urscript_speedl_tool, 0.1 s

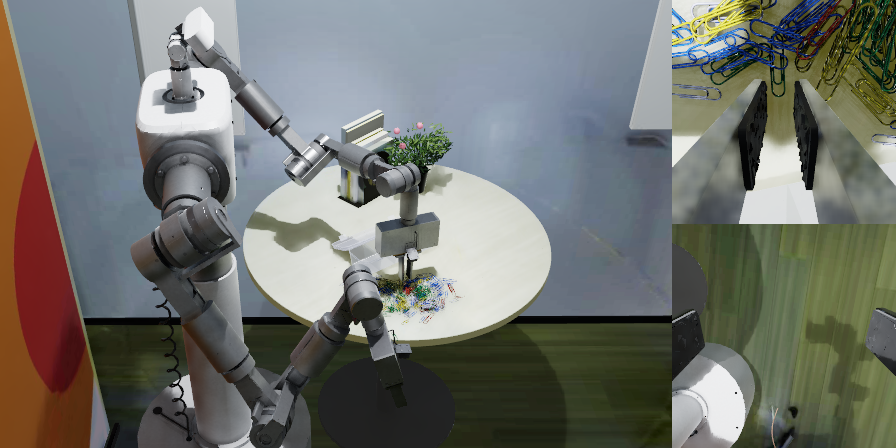R 128 1213 1160, 28 96 5, 15 0 -99, 94. L 189 1285 1636, 1 100 0, -95 1 -32, 14. Camera 1297, 0 56 83, 100 0 0

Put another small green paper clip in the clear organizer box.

speedl(in_tool([0.000, 0.000, 0.000, 0.00, 0.00, 0.00]), a=5) # right
rq_move(0) # right
speedl(in_tool([0.012, 0.002, -0.004, 0.00, 0.00, 0.00]), a=5) # left
rq_move(217) # left
